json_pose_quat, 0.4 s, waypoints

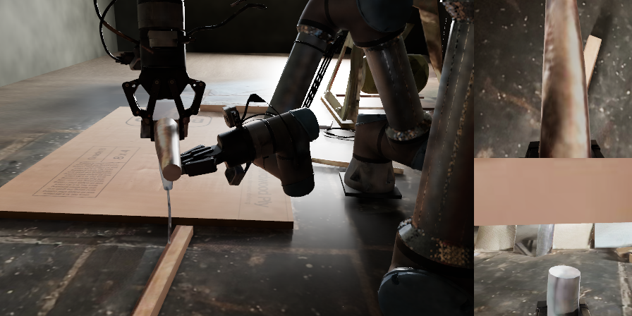R 498 146 229, 90 37 -25, 35 -93 -10, 28. L 475 231 331, -4 17 -99, 96 28 1, 44. Camera 276 890 536, 11 -93 -34, -99 -12 1
{"right": {"position": [0.498, 0.146, 0.229], "rotation": [0.149, -0.783, -0.113, -0.593], "gripper": 0.028}, "left": {"position": [0.475, 0.231, 0.331], "rotation": [0.065, -0.596, -0.798, -0.055], "gripper": 0.044}}

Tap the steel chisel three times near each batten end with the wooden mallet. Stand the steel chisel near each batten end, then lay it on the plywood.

{"right": {"position": [0.495, 0.064, 0.208], "rotation": [0.147, -0.781, -0.109, -0.597], "gripper": 0.000}, "left": {"position": [0.475, 0.148, 0.306], "rotation": [0.065, -0.601, -0.795, -0.055], "gripper": 0.004}}
